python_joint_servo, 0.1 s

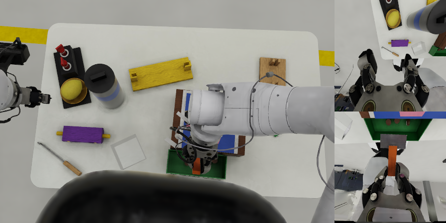R joints 25 -76 -51 -105 85 41 36, 213 -88 191, -48 3 -88, -1 -100 -3, 21. L joints -72 -54 98 -121 -56 11 -23, 344 357 291, 18 0 -98, 1 -100 0, 77. Camera 170 -9 1092, 20 2 -98, 8 -100 0
right.servo_j([0.439, -1.318, -0.889, -1.830, 1.491, 0.716, 0.635])
right.gripper.move(0.021)
left.servo_j([-1.259, -0.947, 1.708, -2.114, -0.980, 0.190, -0.409])
left.gripper.move(0.077)

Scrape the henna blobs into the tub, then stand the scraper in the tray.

right.servo_j([0.444, -1.318, -0.892, -1.833, 1.492, 0.720, 0.635])
right.gripper.move(0.000)
left.gripper.move(0.078)
